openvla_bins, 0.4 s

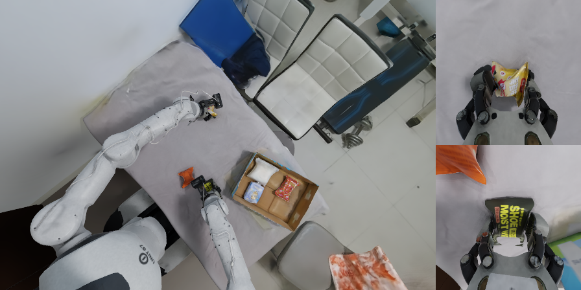R -44 236 1120, -14 -19 97, 85 -53 2, 71. L -35 -185 1147, 49 -12 86, 28 96 -3, 62. Camera 1146, -1 -8 -100

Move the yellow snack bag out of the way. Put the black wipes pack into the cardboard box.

128 128 122 128 128 127 65 128 128 127 129 129 127 44
